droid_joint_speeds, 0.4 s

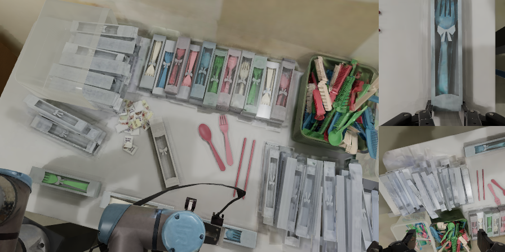R joints 44 -126 111 -93 -71 -40, 371 -373 401, 44 1 -90, 4 100 3, 87. L joints 18 -78 128 -140 -90 187, 262 -70 16, 0 0 -100, -98 -20 0, 39. Camera 310 -59 856, 24 11 -96, 42 -91 0

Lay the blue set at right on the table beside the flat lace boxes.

[0.00, 0.00, 0.00, 0.00, 0.00, 0.00, 0.01, 0.00, -0.04, -0.01, 0.04, 0.00, 0.00, 0.37]
